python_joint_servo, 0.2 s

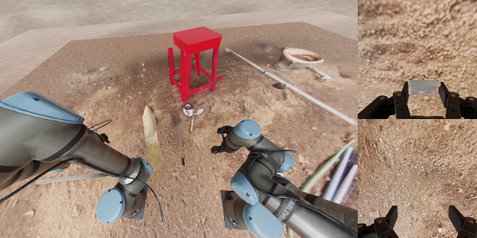R joints -47 -61 -142 -66 91 33, 277 -224 154, 2 0 -100, 17 -98 1, 88. L joints -27 -107 -130 -35 90 -41, 320 628 12, 0 -1 -100, 97 23 0, 55. Camera 87 5 794, 55 6 -83, 6 -100 -3
right.servo_j([-0.812, -1.065, -2.484, -1.158, 1.582, 0.583])
right.gripper.move(0.088)
left.servo_j([-0.477, -1.869, -2.260, -0.614, 1.565, -0.717])
left.gripper.move(0.055)

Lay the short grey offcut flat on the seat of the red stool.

left.servo_j([-0.478, -1.832, -2.253, -0.659, 1.563, -0.710])
left.gripper.move(0.015)
